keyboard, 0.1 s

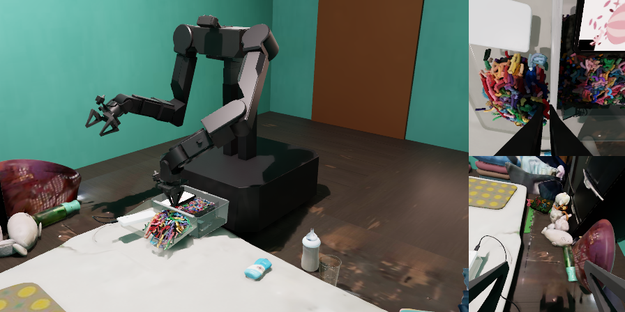R -575 525 1763, -62 54 -58, -75 -16 65, 99. L -231 761 1546, 1 100 1, 62 -2 78, 8. Base. Camera 892, 0 34 94, 100 0 0

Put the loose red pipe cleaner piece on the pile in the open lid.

L> a2 f1 s3 x3
